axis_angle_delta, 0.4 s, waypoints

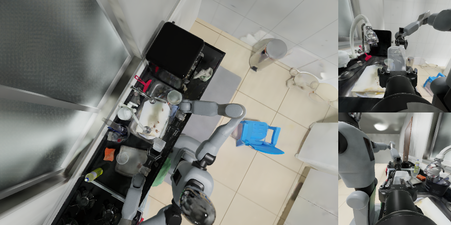R 268 -172 343, 0 97 -25, 100 0 2, 35. L 299 -89 272, 0 -97 -26, -100 -1 6, 83. Camera 310 -274 1572, 4 -7 -100, -87 -50 0

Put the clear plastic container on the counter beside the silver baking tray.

right position: 2.8 -4.6 -2.0; rotation: -0.83 -0.50 0.26 14.6; gripper: 3.6
left position: -1.1 3.5 -2.2; rotation: 0.86 0.40 -0.31 25.6; gripper: 7.6
